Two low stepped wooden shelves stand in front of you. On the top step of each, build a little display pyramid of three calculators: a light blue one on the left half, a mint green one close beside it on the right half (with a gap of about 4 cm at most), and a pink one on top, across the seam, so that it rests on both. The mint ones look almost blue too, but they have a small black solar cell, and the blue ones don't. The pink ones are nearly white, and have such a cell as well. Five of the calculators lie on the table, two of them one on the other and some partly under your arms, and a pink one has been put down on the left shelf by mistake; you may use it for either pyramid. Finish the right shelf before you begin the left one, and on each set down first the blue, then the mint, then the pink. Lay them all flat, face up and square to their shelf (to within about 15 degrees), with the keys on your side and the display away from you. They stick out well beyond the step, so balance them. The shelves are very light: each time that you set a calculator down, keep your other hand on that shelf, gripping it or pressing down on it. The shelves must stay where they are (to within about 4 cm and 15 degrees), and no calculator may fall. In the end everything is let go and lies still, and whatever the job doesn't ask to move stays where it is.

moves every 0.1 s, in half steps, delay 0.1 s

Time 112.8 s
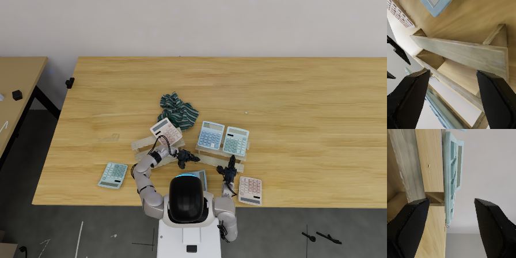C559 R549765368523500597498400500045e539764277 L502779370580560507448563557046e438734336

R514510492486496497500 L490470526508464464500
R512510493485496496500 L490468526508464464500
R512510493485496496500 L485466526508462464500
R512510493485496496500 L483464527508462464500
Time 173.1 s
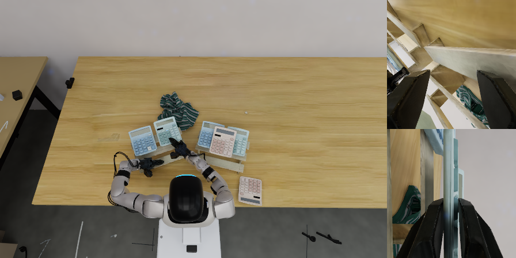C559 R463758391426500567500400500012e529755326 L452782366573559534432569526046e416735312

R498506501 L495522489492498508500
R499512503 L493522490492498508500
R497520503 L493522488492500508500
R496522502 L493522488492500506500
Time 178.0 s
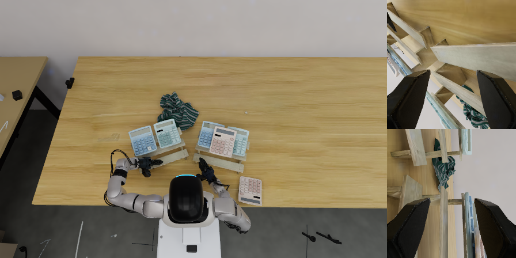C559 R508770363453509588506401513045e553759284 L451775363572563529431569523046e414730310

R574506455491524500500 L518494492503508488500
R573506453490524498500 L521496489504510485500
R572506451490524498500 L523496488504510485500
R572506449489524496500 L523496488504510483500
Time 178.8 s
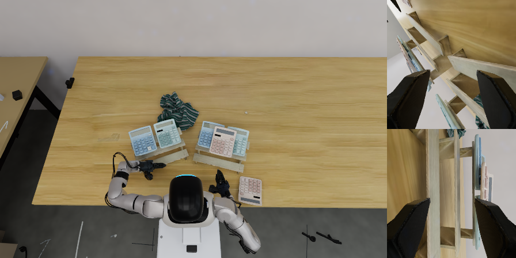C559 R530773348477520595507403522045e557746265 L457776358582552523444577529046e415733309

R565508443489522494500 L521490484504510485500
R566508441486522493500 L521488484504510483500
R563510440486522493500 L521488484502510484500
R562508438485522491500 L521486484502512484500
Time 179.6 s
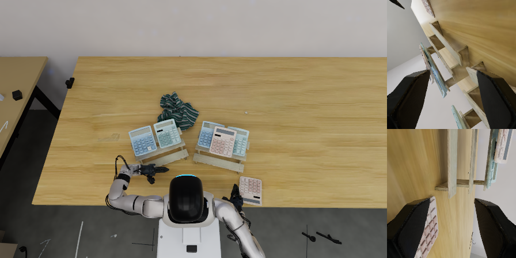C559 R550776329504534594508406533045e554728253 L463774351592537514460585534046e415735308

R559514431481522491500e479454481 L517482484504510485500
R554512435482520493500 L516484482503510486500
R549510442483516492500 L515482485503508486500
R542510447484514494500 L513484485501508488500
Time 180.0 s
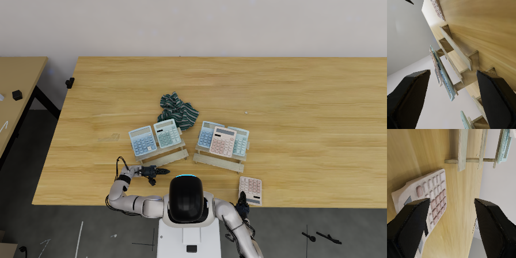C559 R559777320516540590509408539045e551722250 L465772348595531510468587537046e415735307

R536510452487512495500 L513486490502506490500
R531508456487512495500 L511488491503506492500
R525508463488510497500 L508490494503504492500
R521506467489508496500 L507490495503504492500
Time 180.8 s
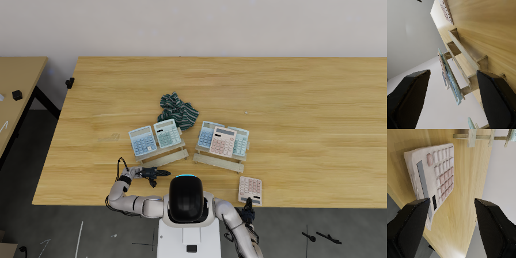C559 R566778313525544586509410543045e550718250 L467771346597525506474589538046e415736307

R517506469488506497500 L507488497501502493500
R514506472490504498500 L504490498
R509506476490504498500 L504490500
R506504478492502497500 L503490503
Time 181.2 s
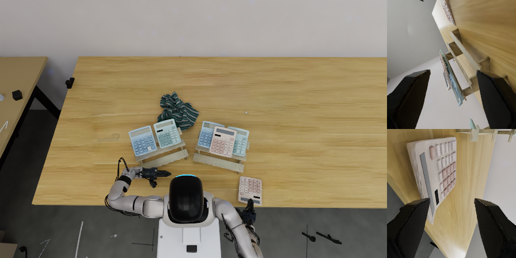C559 R568778312527545585510411544045e550717249 L467771345597524505476589538046e415735307

R506504480492502497500 L503490503
R506504480490502498500 L503492501
R504504485493502499500 L503496501
R504502489
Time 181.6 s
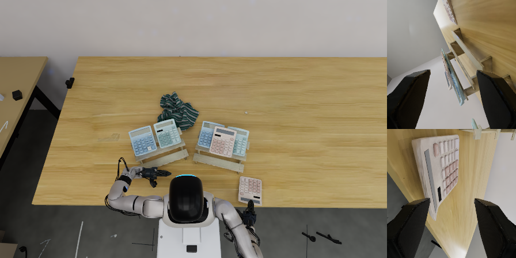C559 R568779310528547583510412547045e550716249 L468770345597523505477589539046e415735307

R502500495
R501500497
hold
hold
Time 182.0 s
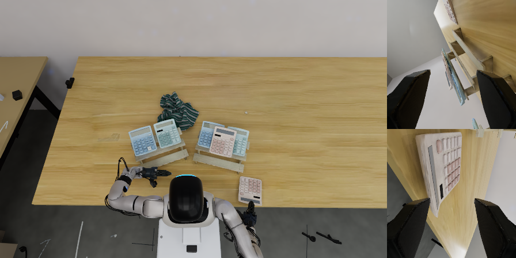C559 R568779309528548583510412547045e550717249 L468770345597522505477589539046e415735307

hold
R502508504
R503518507
R506538515
R506552515
R506540508
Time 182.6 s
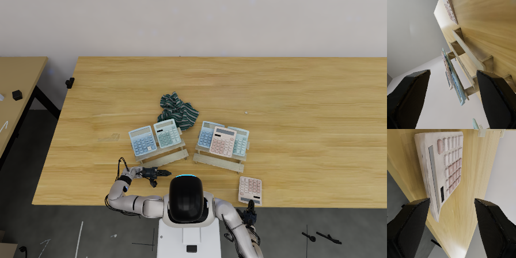C559 R569782312528547584510412546045e551720250 L468770345597522505477589539046e415735307

R505536507
R505532511
R504526514
R503520512
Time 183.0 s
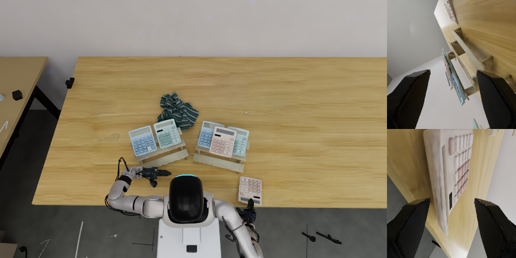C559 R571788314528547583510412547045e552726252 L468770345597522505477589539046e415735307

R505514515
R504510520
R505510515
R503506512
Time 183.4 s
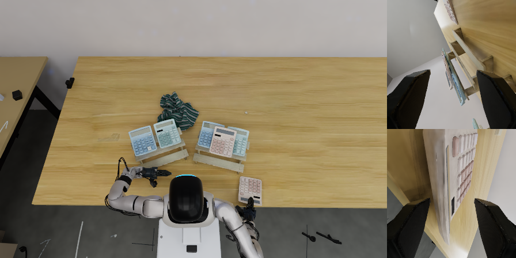C559 R572790317528548583509412547045e553730253 L468770345597522505477589539046e415735307

R503506512
R502506514
R504506518
R503504512
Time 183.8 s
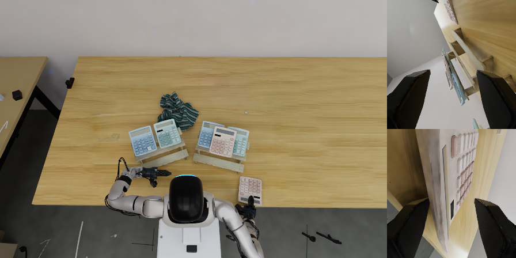C559 R572791319528548583510412547045e554731254 L468770345597522505477589539046e415735307

R501504506
R500502504
R500502504
hold
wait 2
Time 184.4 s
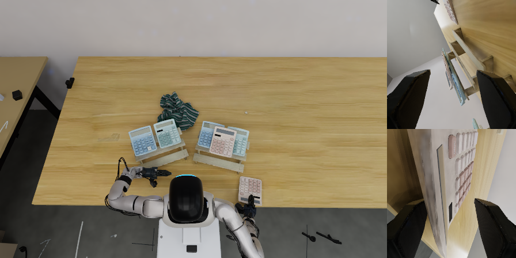C559 R573791320529548583509412547045e554732254 L468770345597522505477589539046e415735307

hold
hold
hold
R497502499502500499460
R499502498502500499460
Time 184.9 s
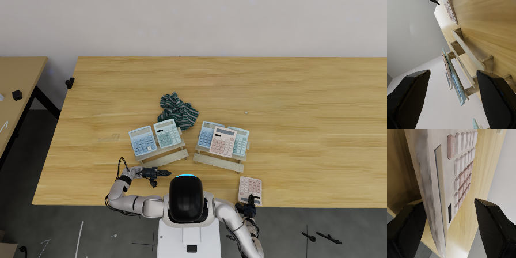C559 R573791320528548583510413548039e554732254 L468770345597522505477589539046e415735307

R501496502504500498468
R500494504504498498485
R500494504504498498485
R499494503504498498485
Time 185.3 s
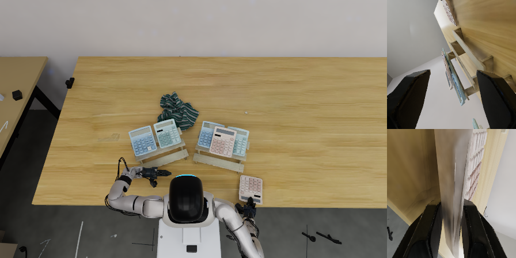C559 R573792320529548583510413548016e554731254 L468770345597522505477589539046e415735307

R499480494
R499466487
R496448486502498499490
R497438493505494498490
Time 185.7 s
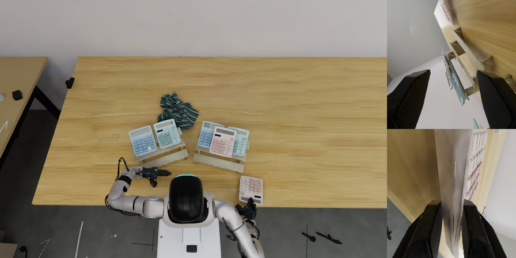C559 R572787317528548583509413548016e554728253 L468770345597522505477589539046e415735307

R486454513511482495490
R475474533515470494490
R461488541515460494490
R455494533512456493490
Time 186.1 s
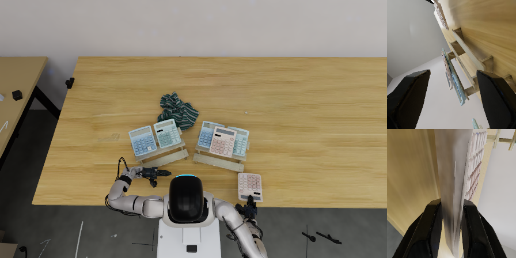C559 R569781321517541590499409541016e556724254 L468770345597522505477589539046e415735307

R448496527510456493490
R446496526508456494490
R444496527508458494490
R444496527508456494490
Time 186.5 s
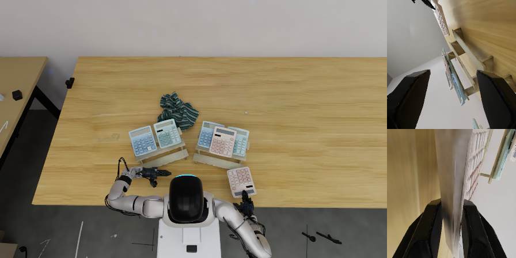C559 R559780327493535594485407533016e560726258 L468770345597522505477589539046e415735307

R443496525508456494490
R442496523508456494490
R442494523508458494490
R441496524508456494490
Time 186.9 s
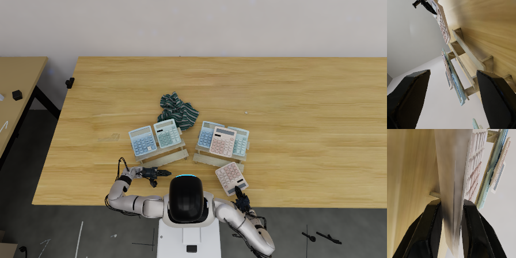C559 R550778332470530591474406522016e564727263 L468770345597522505477589539046e415735307

R441494524508456494490
R442496521508456494490
R442496521508458494490
R442496521508458494490
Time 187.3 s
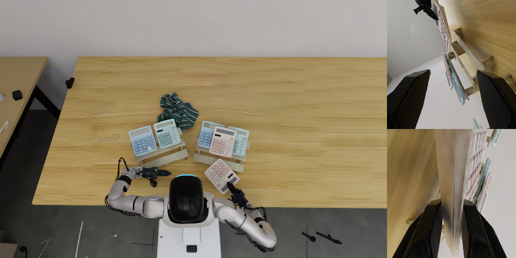C559 R539777337448526581466406507016e568730269 L468770345597522505477589539046e415735307

R443496520507456495490
R443498520506456493490
R444498522506456493490
R445500520506458493490
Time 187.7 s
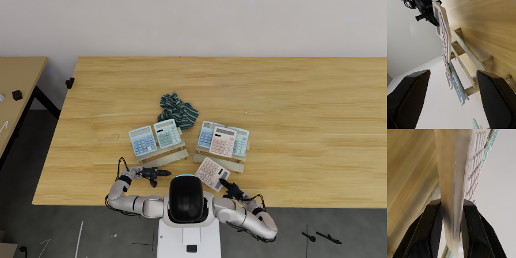C559 R529775341428523566462408491016e571734278 L468770345597522505477589539046e415735307

R445500520505458491490
R447500519505458491490
R445498520506456493490
R448500521506458493490
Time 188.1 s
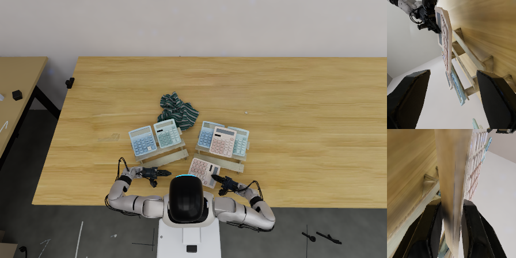C559 R520774345416523549462410478016e572738288 L468770345597522505477589539046e415735307

R447500519504458494490
R453500516504462494490
R466500513502472495490
R474498511503478497490
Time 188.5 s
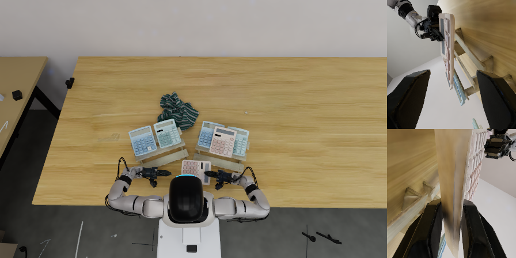C559 R511774348407525528466413465016e570742300 L468770345597522505477589539046e415735307

R478494514504482498490
R477492517506482499490
R480492515504486498490
R482492514504488498490
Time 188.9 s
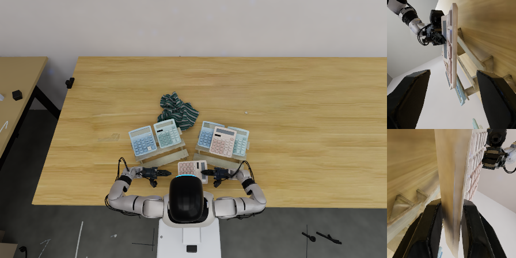C559 R507774349405527517468414460016e568743306 L468770345597522505477589539046e415735307

R488490512504492500490
R488488512504492500490
R487486515504490500490
R483484516505488502490
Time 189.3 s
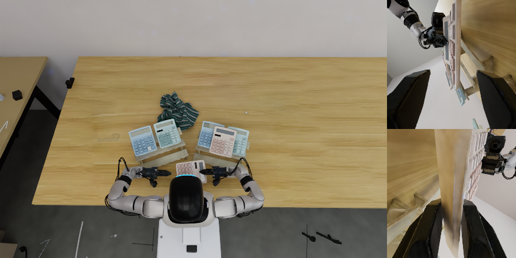C559 R505775350405529511469415457016e566744310 L468770345597522505477589539046e415735307

R489488514505494502490
R494490511
R496486511
R496486511
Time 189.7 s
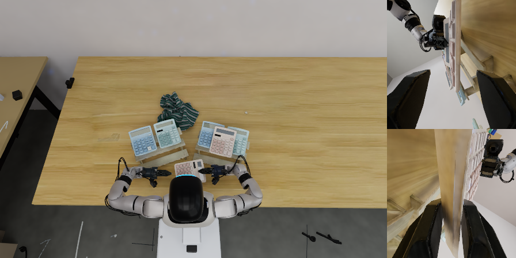C559 R504775350405529507471415456016e565744312 L468770345597522505477589539046e415735307

R496486511
R496486511
R496486511
R497488508
R499492507
R500496504
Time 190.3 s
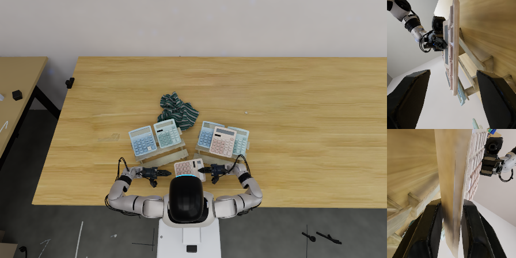C559 R503773351404528508472416455016e565744313 L468770345597522505477589539046e415735307

R499498503
hold
hold
L506500499
L513500501503502501500
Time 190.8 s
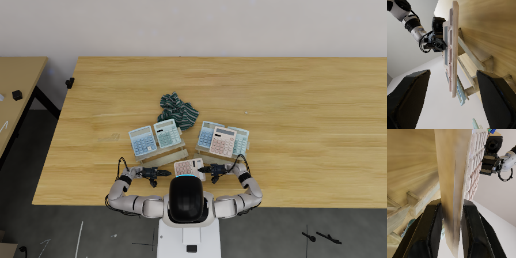C559 R503773352404528508472416454016e565744313 L468770345597523505477589539046e415735307

L529500501
L538500501
L529498501
L525498502502502499500
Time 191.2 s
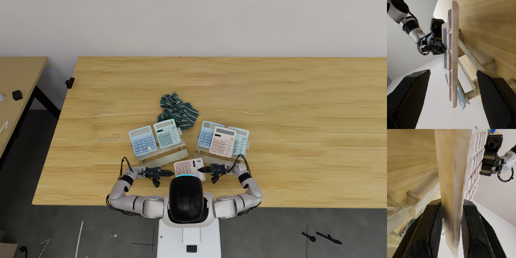C559 R503773352404528508472416454016e565744313 L472771345597523504477589540046e415736308

L525500502
L527500501
L522502499
L520502500
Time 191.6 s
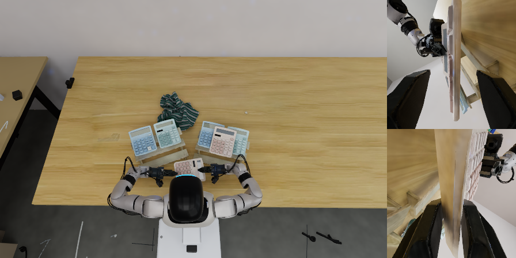C559 R503773352404528508472416454016e565744313 L476771346597524504477588541046e416738309

L515500500
L515500500
L515500500
L519500498
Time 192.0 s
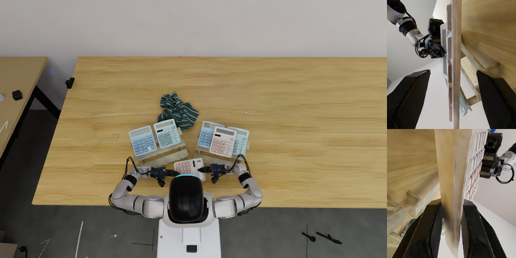C559 R503773352404528508472416454016e565744313 L478772346597524504477588541046e417739309

L513498499
L508496499
L504496498
L504496498
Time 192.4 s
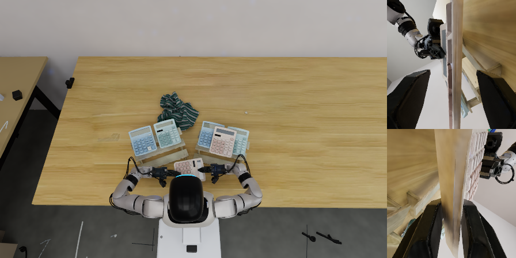C559 R503773352404528508472416454016e565744313 L480772346597524504477588541046e417740309

L504498498
L504498498
L504498498
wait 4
L500500500500500500460
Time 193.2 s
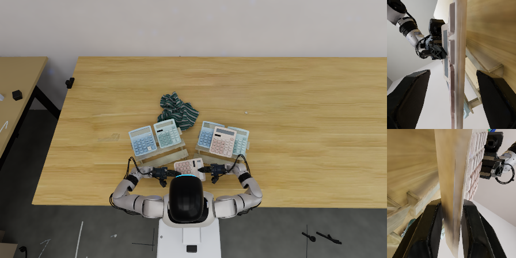C559 R503773352404528508472416454016e565744313 L480772346597523504477588541046e417740309

L500500500500500500460
L500500500500500500467
L500498500500500500487
L500498500500500500489
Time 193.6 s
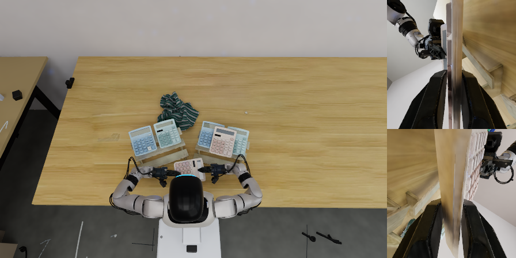C559 R503773352404527508472415454015e565744313 L480772346597523504477588541012e417740309

L500498500500500500489
L500500500500500500489
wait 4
R500500500499500498531
R500500500500500500531
R501498497500498500525
R501498497498498501506
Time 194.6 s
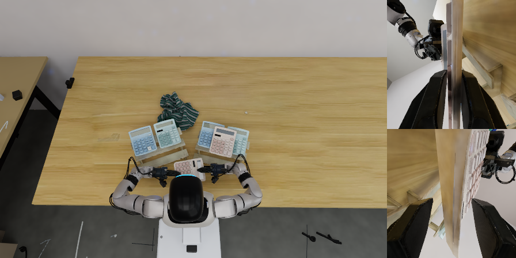C559 R503773352404528508471416454042e565744313 L480772346597524504477588541012e417740309

hold
hold
hold
R511500500
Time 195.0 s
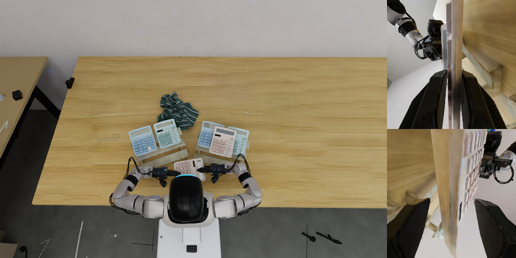C559 R503772352404527508472415454045e565743313 L480772346597524504477588541012e417740309

R519498498
R540492496
R555488496
R562486497 L497498503499496498490
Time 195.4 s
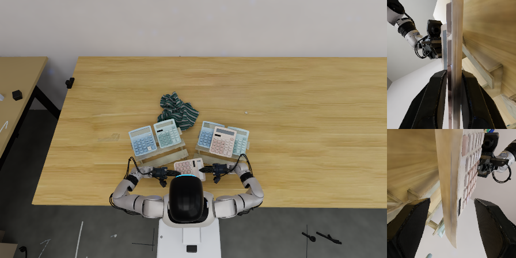C559 R508771351404528507472416454045e567741312 L480772346597524504477588541012e417740309

R561484495 L496498506501492497490
R542490497 L486492519501478493490
R526494500501502497500e510474498 L479486533504466489490
R493502510503502492500e503484507 L473480542505458487490
